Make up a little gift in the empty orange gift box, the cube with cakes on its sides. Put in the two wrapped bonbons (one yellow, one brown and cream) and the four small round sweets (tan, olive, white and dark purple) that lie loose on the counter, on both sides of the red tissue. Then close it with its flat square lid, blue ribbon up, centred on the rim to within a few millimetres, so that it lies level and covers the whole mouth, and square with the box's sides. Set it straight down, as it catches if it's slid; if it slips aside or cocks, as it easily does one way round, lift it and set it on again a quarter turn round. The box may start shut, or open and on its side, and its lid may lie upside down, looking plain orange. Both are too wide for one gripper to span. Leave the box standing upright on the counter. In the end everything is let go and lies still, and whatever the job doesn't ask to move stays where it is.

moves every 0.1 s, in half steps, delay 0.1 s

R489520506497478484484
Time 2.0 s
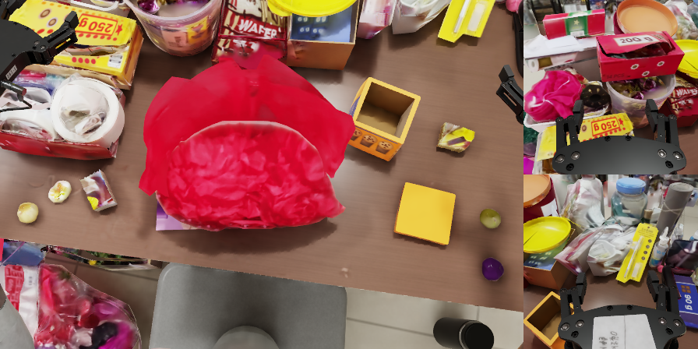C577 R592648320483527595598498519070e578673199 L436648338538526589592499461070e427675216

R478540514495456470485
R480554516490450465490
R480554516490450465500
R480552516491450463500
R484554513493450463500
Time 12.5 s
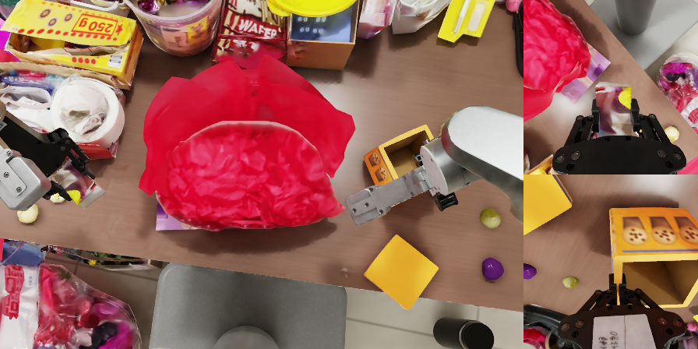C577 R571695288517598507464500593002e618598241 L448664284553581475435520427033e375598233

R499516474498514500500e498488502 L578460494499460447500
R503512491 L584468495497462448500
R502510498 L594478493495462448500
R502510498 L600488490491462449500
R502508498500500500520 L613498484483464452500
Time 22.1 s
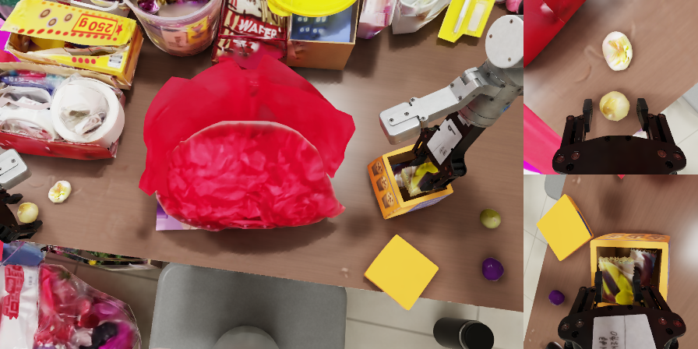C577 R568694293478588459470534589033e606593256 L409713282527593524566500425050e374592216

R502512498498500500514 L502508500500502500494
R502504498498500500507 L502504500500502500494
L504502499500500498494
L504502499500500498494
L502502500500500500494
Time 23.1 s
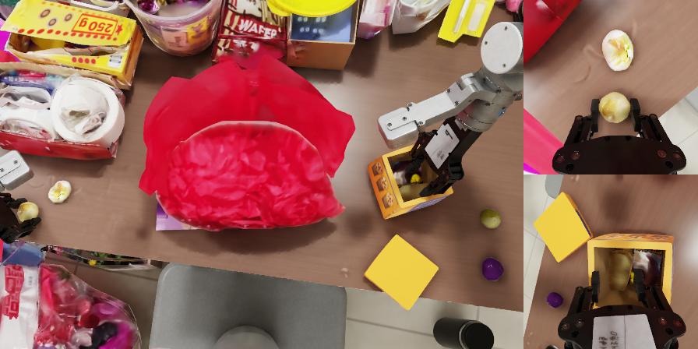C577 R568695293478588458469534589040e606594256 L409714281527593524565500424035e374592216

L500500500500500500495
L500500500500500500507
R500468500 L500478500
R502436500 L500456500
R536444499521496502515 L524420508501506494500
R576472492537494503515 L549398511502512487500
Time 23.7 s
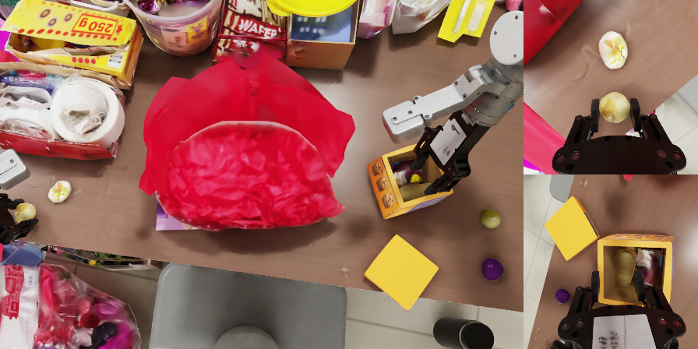C577 R570687293478590463467529590044e609592250 L411706280530593521564497423034e374589214

R595502475534494506510 L573400519503518483500
R594522469529494505500e572542381 L587410519500522480500
R589544464519498505500e555558401 L601416516498522478500
R578554459511502506500 L602420514500522480500
R581562465511504504500 L610428511500522480500
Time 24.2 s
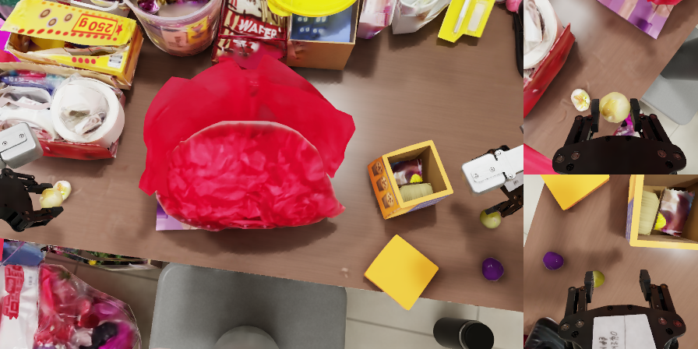C577 R594694286476596484462506592054e624595227 L434684282549586512548485413034e375588212

R586566470515504503500 L613434506499520482500
R553542478508504501500e511532459 L620442503499520482500
R516514487e505522481 L622446498501520482500
R496500503 L625454496499518484500
R498500498 L625460496500516488500
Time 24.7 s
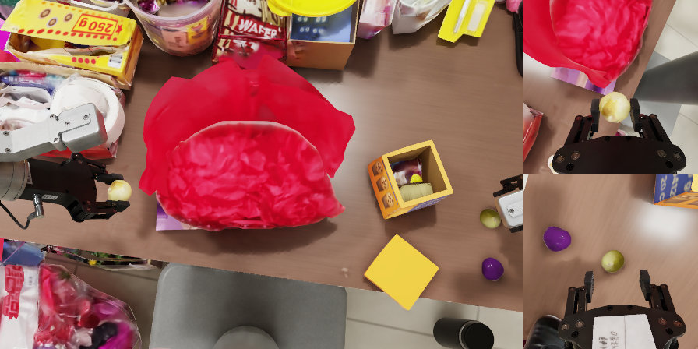C577 R605702282475596491464500593054e626601218 L463671282562578501531476408034e374601223

L631468493502516487500
L631472493502514487500
L632480490502512489500
L633484492504510491500
L633492492507508493500e582606595
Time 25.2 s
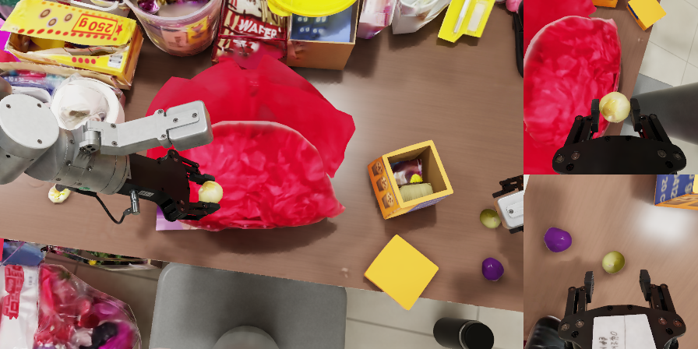C577 R605702282475596491464500593054e627601218 L496666281568573496520476405034e383625245

L631500493507506495500e597600588
L631506496509502496500
L630514501512502498500
L629522505514498499500
L624530514516494501500
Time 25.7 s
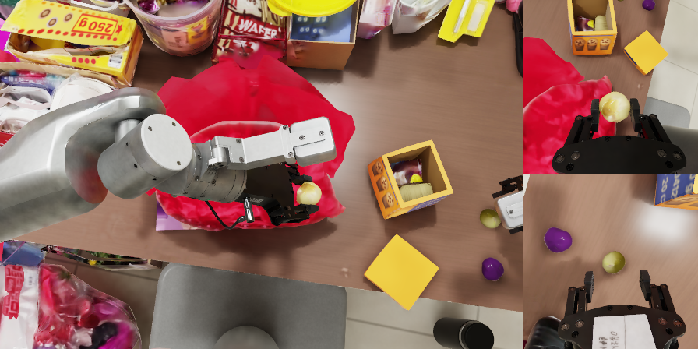C577 R605702282475596491464500593054e627601218 L528669283568573506521488403034e409646263

L620536521523492504500e615528538
L614542536529488505500e610514535
L609546543534486506500
L603550552536482508500
L562532525519490507500
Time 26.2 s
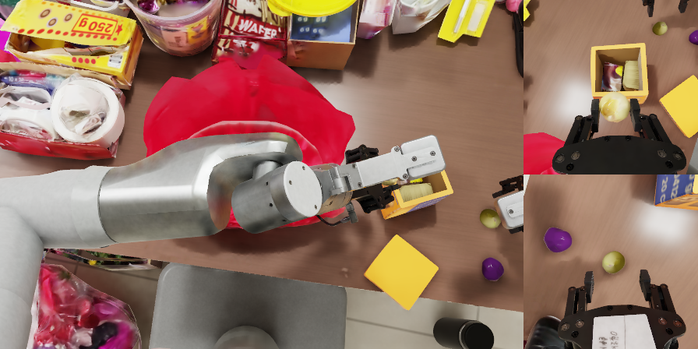C577 R605702282475596491464500593054e627601218 L557679294562570535533517407034e435653270

L520514500e520492509
Le498488511
L497500507
L497502505
L497502505
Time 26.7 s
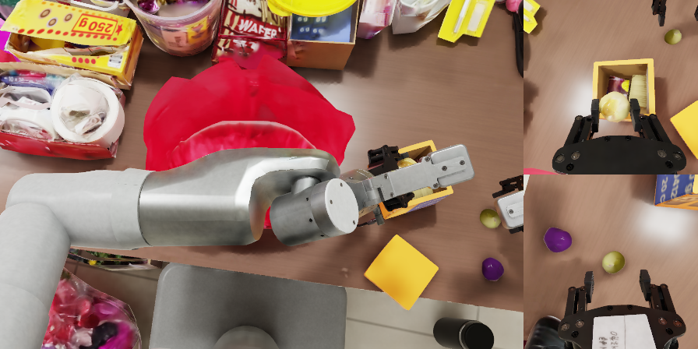C577 R605702282475596491464500593054e627601218 L559681294561570536533519408034e442653271

L499500504
hold
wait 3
R500510500500520500500 L516522507
R502518500500540500500 L531544513
R501522494498546502500 L521560506
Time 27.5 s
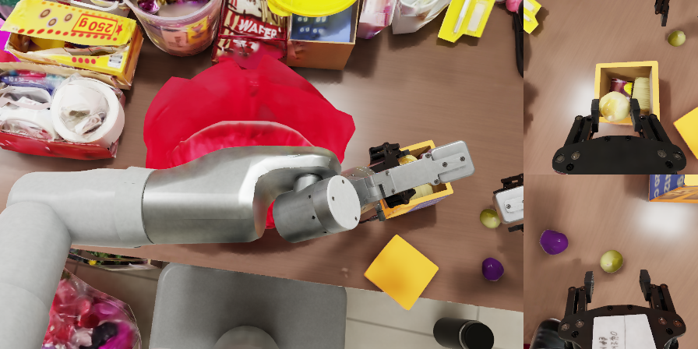C577 R606703283474597495478499598054e627602216 L562685296561570537534518408034e443652272

R501524492498546502500 L508562501e499492506
R503526491498546500500 L500546498e495490507
R502526489498546500500 L496528499
R496532491498526502495 L498512498500500500514
R493540493498506502495 L498506498500500500507
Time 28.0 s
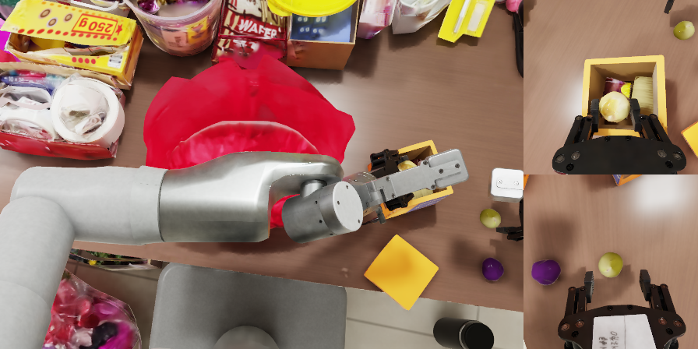C577 R606709282473596505516499599053e627604211 L563694296561570537534519408038e444651273

R495534495498500500494e498514513
R499526494e499514506
R501520496 Le500488510
R501516496 Le500486510
R500512498
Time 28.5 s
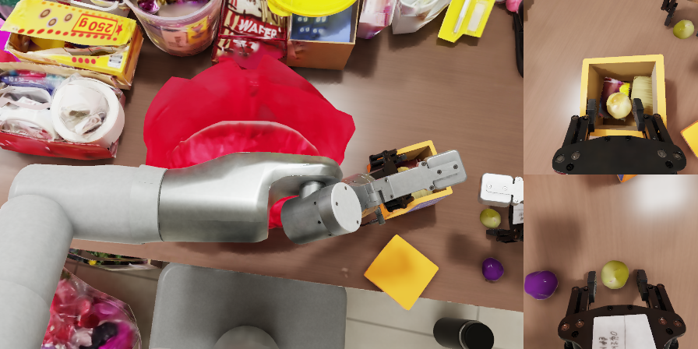C577 R606715282473596505516500599048e627606213 L563695296561570537534519408042e443650273

R500512498
R500508498
R500506498
R502504498
R501504496
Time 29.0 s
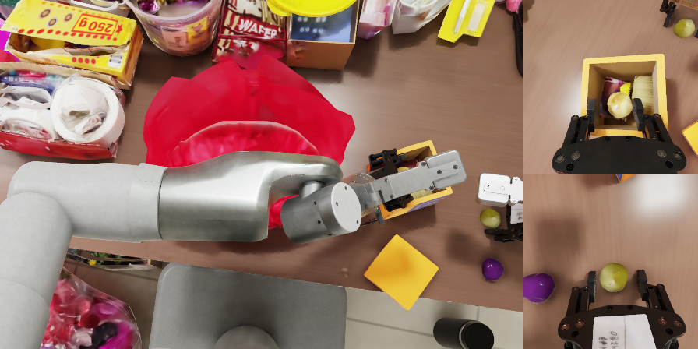C577 R606716282473596505516500599048e627606214 L563695296561570537534519408042e443649274

R499504496
R499504496
R499504496
R500502498
R499502496
R499504496
R500502498
R500502498
R499502496
R499504496500500500495 L500460500
R500504498500500500495 L498420500
R500504498500500500494 L476392513495500497513
R500504498500500498494 L448392518491502496513
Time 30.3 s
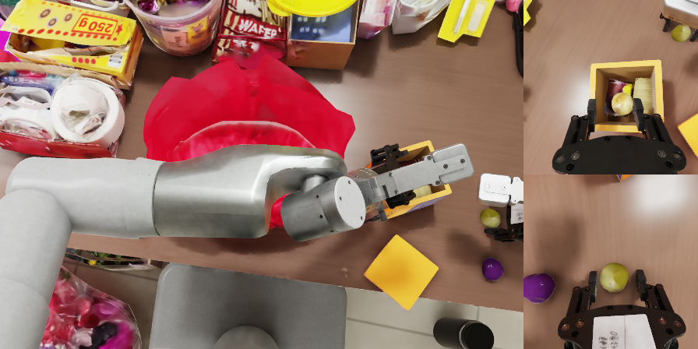C577 R605716282473596505516500599044e627606214 L561683295561572534533516407045e440646276

R502504498500500498494 L418398531489500496509e421446526
R502502498500498500494 L406402529487500496500e409434523
R502502500500498500494 L390414530487498498500
R502502500500500498494 L384426523486496499500
R502502500500500498494 L375446517486492499500
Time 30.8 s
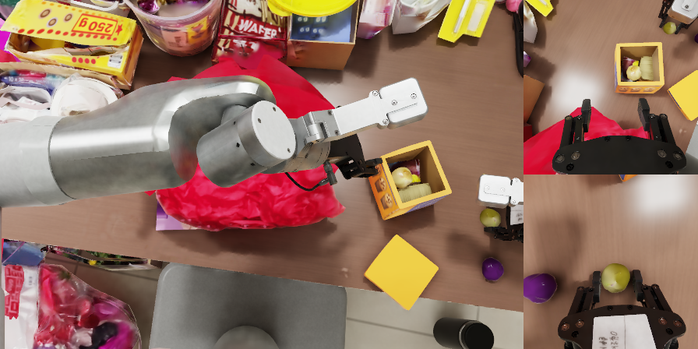C577 R605716282473596504516500599036e627606214 L535662300561575523533502406054e419635276

R502500502500500500494 L372458511486490499500e378442457
R502494502500500500494 L367480504486488501500e375438439
R502490502500500498494 L363490505488486502500
R500480502502500500495 L363506494486486502500
R499474504502500500495 L364518492489484504500
